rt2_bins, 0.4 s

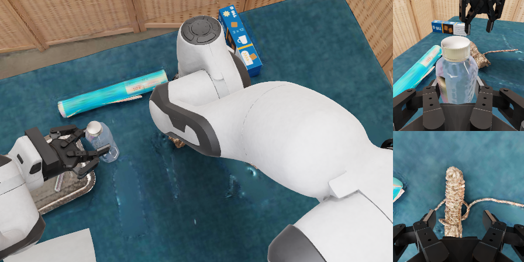R 539 -90 106, 0 0 -100, -74 -67 0, 71. L 503 167 121, 36 -81 -45, -91 -41 1, 47. Camera 169 3 995, 33 -8 -94, -23 -97 0

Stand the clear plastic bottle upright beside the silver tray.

0 127 137 127 128 128 128 41 128 128 127 127 128 129 231
